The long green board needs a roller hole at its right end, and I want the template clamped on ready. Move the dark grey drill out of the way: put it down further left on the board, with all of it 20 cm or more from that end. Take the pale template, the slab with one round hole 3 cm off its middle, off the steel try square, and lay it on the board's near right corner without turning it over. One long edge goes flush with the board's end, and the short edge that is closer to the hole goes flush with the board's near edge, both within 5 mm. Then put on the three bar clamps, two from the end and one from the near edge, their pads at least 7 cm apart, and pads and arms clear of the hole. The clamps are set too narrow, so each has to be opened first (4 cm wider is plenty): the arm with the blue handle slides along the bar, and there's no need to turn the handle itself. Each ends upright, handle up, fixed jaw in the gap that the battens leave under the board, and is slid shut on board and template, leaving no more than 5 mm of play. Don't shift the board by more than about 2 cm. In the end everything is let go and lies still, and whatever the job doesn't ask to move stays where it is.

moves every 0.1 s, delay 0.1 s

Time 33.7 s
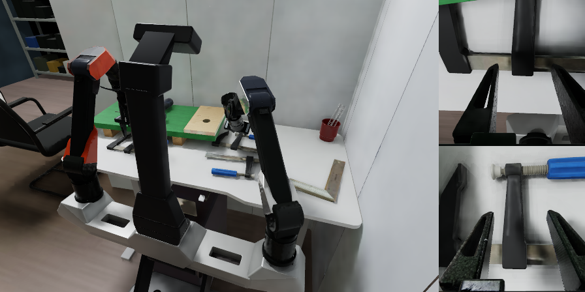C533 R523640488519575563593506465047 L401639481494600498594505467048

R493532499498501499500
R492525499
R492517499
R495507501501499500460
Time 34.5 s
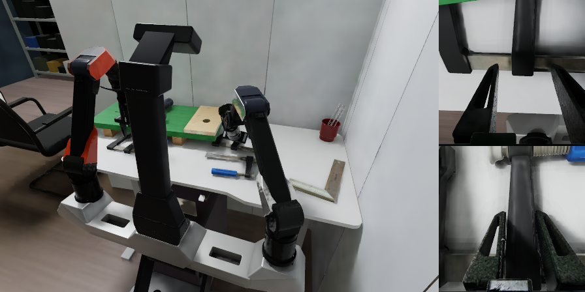C533 R521651489519575563593506464025 L401639481494600498594505467048

R498502497499499499476
R499501498
R499501498
R499501498
R499501498
R503493498
R506484497
R515477496
R521470500503501501490
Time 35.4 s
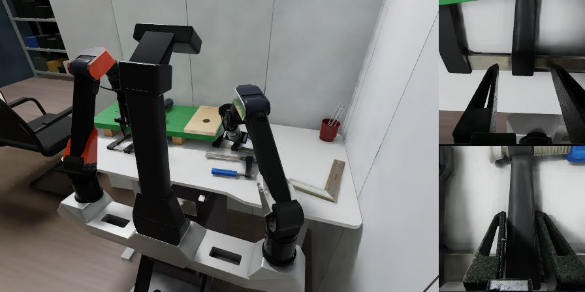C533 R522651485519579559594502466025 L401639481494600498594505467048

R533467506505501498490
R540463513506500495490
R534462517508500496490
R532460522509499494490 L500507500
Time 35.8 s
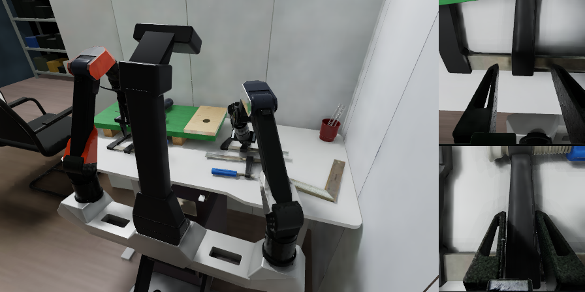C533 R534649481523582553595494468025 L401639481494600498594505467048

R533457526509497491490 L499513500501501499500
R534455527509497490490 L499517498
R539454528510498490490 L498519497
R539453529510498489490 L499521498500500500500
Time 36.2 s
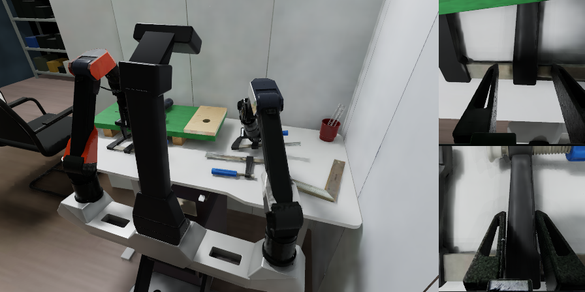C533 R546645484530580552595479477025 L400644481494600500594506466048

R537454528510498489490 L499521498
R537453527510497489490 L500516498
R539453527510497489490 L500512498
R539452526510498489490 L501510499
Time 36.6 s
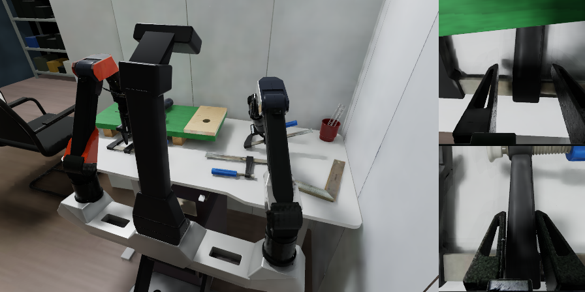C533 R558641487537577551593465487025 L400650481494600500594506466048

R541451526511498488490 L501506499500500499460
R541451526510497487490 L501503499500500499460
R537452524511497488490 L500501499500500500466
R530450524511498486490 L500500500500500500474
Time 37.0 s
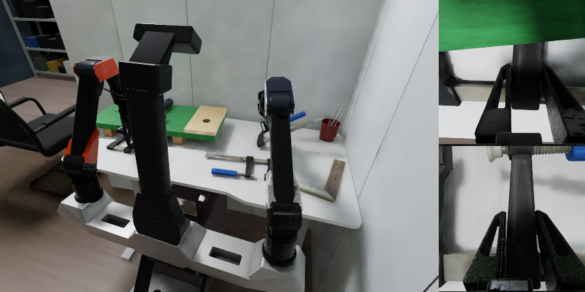C533 R571636491544573552587451495025 L400652481495600501594505466027

R524448524511497482490 L500500500500500500474
R510447526511497480490 L500500500500500500474
R500447525512497480490
R488448524512496480490 L499493495
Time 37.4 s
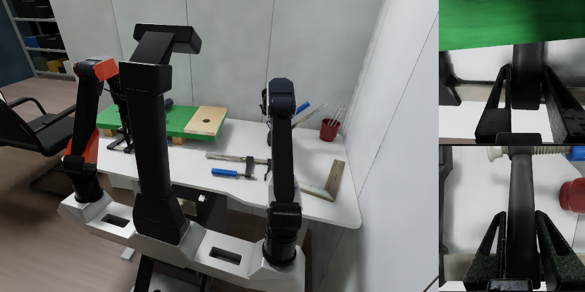C533 R577632493558563552572431503025 L400652481495600501594505466027

R479449524513495480490 L498485491
R477450523513494481490 L496481481
R478452523513493482490 L495477476
R480454522514491483490 L503478480503500498490
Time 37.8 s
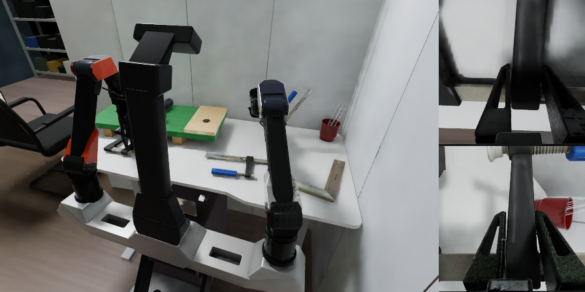C533 R568626499566546560551414510025 L399649473494600497594504466027

R479456522515489485490 L511480484503500496490
R480460520514489488490 L524483490502500494490
R482461519513489491490 L534484492501501493490
R485462517513491493490 L533486496501502494490
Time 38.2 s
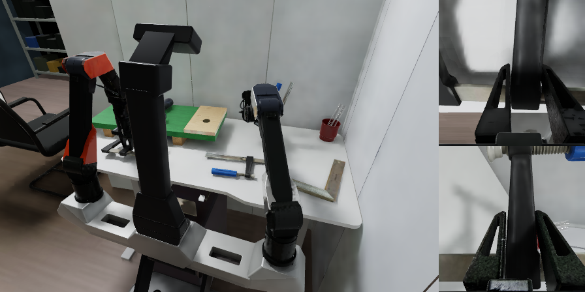C533 R561623504561533572531406516025 L405645466500600495595498469027

R485461517514491494490 L535485498502502493490
R484461519514489495490 L537485498502501493490
R483461519514489496490 L538485497501501492490
R483461520514489496490 L540485496500502492490
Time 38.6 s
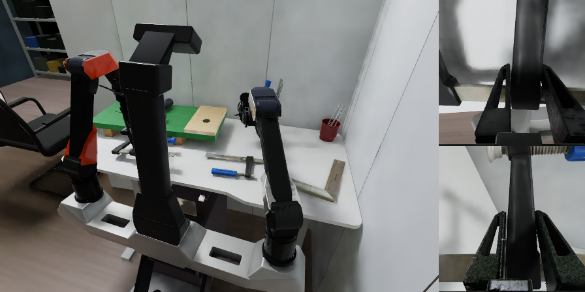C533 R555622508553526581521404518025 L417643463508599493594490468027

R482460522514487497490 L540485496501501492490
R482460522515487499490 L539486496501502492490
R483459522515487499490 L540486495500502491490
R483459522514487498490 L541485495500501491490
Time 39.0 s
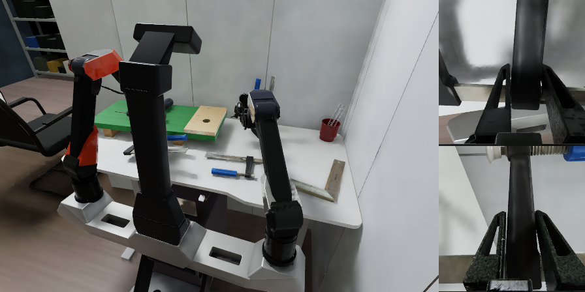C533 R548621514539522589513403519025 L430640460516598490593481469027

R484458521514487499490 L539486494500502491490
R486458519514487500490 L540486494500502491490
R487457518514487500490 L542485494500501491490
R489457517514488500490 L542485494500502490490
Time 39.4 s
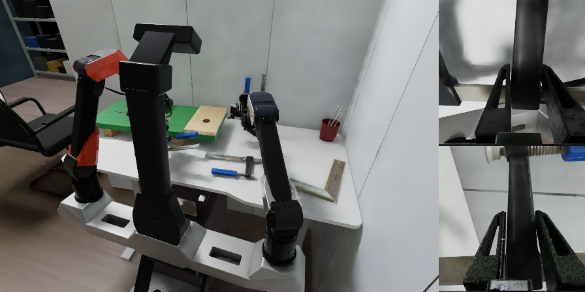C533 R541621520521520596508402519025 L443637457524596487592473470027

R491456514514488500490 L542485493499502490490
R492456512514486500490 L543484494499501490490
R493456511513487501490 L542484494500501490490
R494456510513488501490 L543483494500502489490
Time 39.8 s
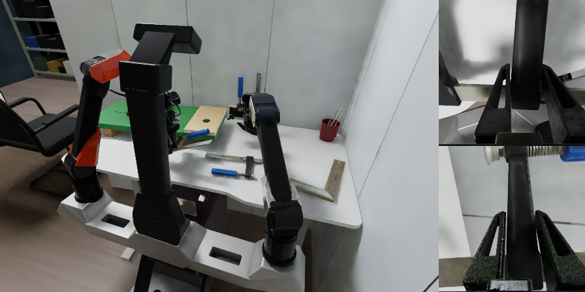C533 R536621523503519598505402519025 L456635454532593484589465471027

R494456509513487501490 L544483493500502489490
R494455508513487501490 L544483493500501489490
R495455507513487501490 L545482493500502488490
R494455507513486501490 L545480492499502488490
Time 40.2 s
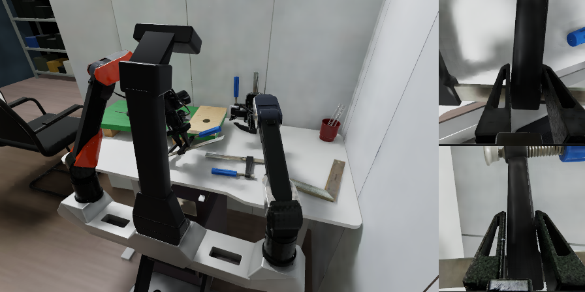C533 R533621524485518597504402519025 L469633451540590482586457472027

R495455507513487501490 L543480493499501488490
R494455507513485500490 L541478494499501485490
R491455507513482500490 L539476494498501482490
R495455506513489500490 L527473497496501478490
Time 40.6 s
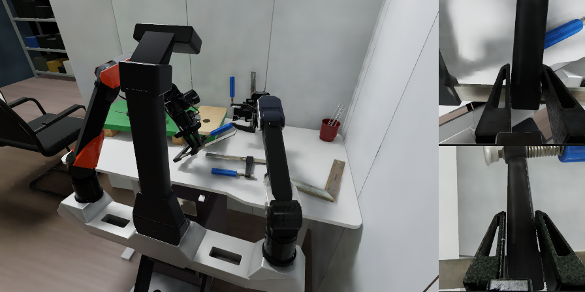C533 R529621525463517591502402519025 L482631448551583478580445475027

R501455505513497500490 L515472500495501476490
R502455504512499500490 L501472503495500477490
R502455504512499500490 L496470510496499476490
R502456503513499500490 L494468511497499475490
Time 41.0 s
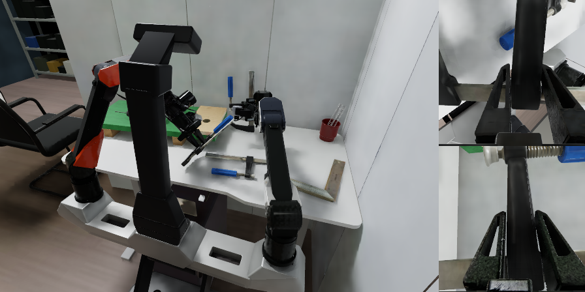C533 R528620526461517590502402519025 L484627446569566470563425481027

R502455503513500499490 L492469510497498475490
R502460503511500499490 L487471510496498475490
R502468502508500499490 L483472511496499475490
R502479501506500500490 L482476512497499478490
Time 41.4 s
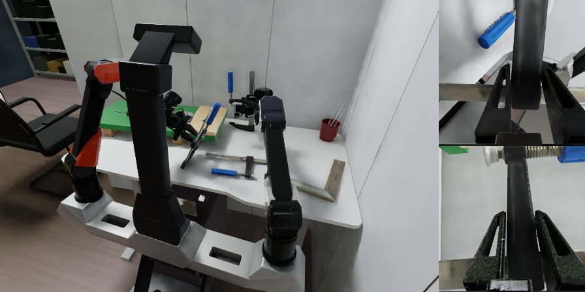C533 R528612527460509591502401511025 L479621449586540467539409491027

R502492500 L484480511499498481490
L487484509500499484490
R500503500 L489487507500500487490
R500503500 L492488507501500489490
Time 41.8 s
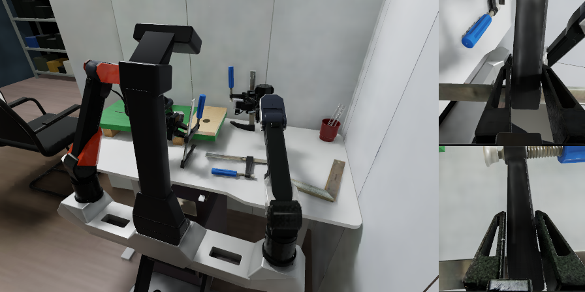C533 R529609527460506592502400508025 L473618453592522469522403497027

R500503500 L494489506502500490490
R500503500 L495490506502500491490
R500502500 L495490505502500492490
R500502500 L494491505502500492490
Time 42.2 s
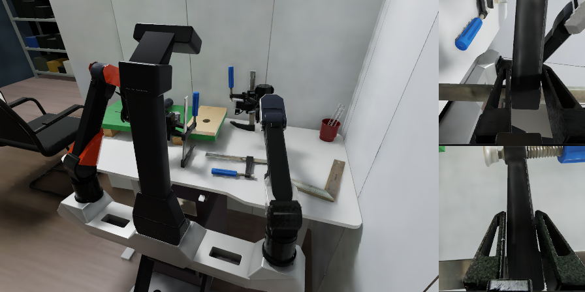C533 R529609527460506592502400508025 L470617455595514471515401500027

R500502500 L495491504502501492490
R500502500 L497493503503501494490
R500502500 L500494501504501497490
R500502500 L501493500504501498490
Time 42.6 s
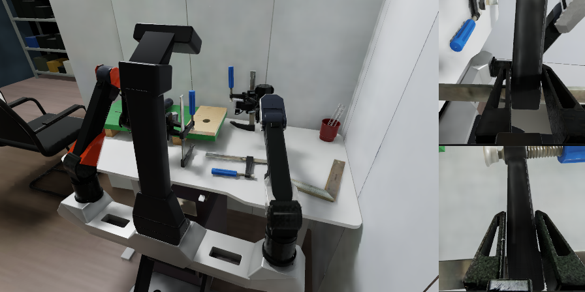C533 R529609527460506592502400508025 L469616456595509471509400501027

R500502500 L501493501503501498490
L501493501503501498490
L501494501503501498490
L501494501502501498490
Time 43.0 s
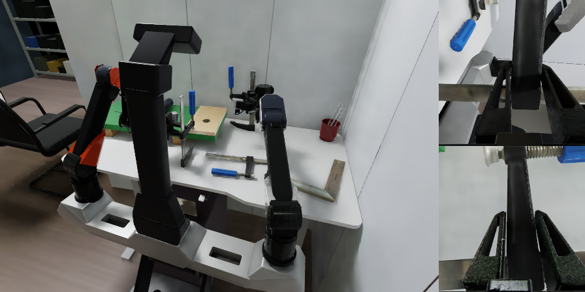C533 R529609527460506592502400508025 L469616456595509471509400501027

L500495500
L500496500
L500498500
hold
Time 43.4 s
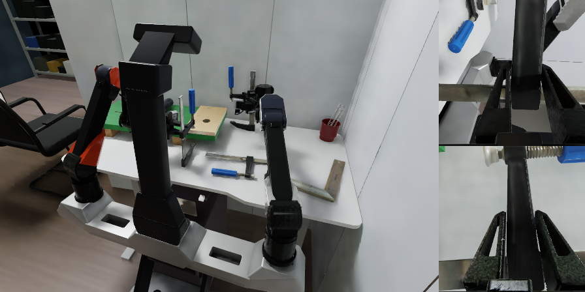C533 R529609527460506592502400508025 L469615456595508470508400499027

hold
hold
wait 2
R492500502 L502499507
R484499504 L504498515
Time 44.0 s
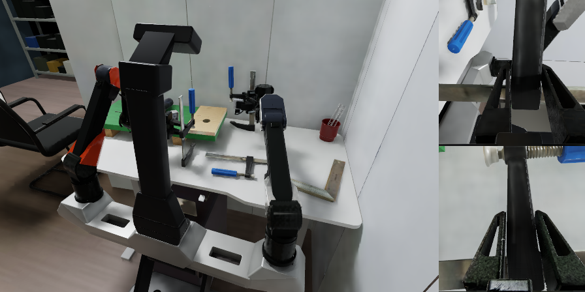C533 R529609527460506592502400508025 L469615456595507470508400499027

R476498506501500499490 L505498522
R467497505 L505498524
R462496505502497500490 L505499524500499499490
R462495504502497501490 L505500524
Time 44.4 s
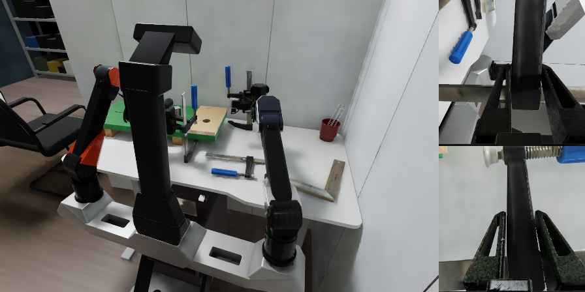C533 R522609530462507592501400507025 L471613465595507470506400498027

R465494505502498500490 L505502523
R467493505 L505502523
R478499500502498501490 L501508511501500500490
R489505494503498503490 L496514498503500500490
